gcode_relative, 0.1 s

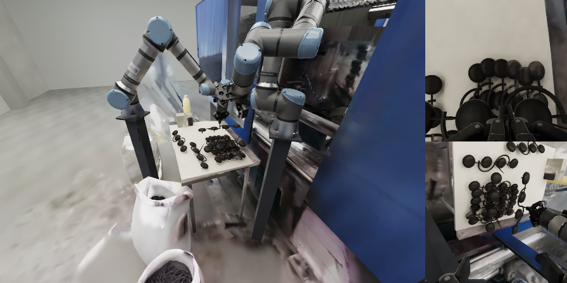R -164 -236 472, 64 14 -76, 60 52 61, 88. L 209 -79 218, 22 16 -96, 53 -85 -2, 6. Camera -892 -316 745, 82 22 -53, 26 -97 0

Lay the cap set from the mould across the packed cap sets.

T1 G91 G1 X0.0 Y0.1 Z0.3
T2 G91 G1 X-0.2 Y-0.4 Z-0.1 A0.0 B0.0 C0.0 S0.0
